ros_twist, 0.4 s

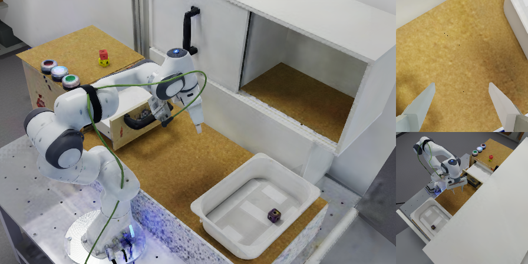R -78 -349 225, -11 -22 -97, -87 49 -1, 79. Camera -920 620 1294, 49 -58 -65, -73 -68 5

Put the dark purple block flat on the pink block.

twist: {linear: {x: -0.285, y: -0.004, z: -0.077}, angular: {x: 0.00, y: 0.00, z: -0.82}}
gripper: {position: 0.079}
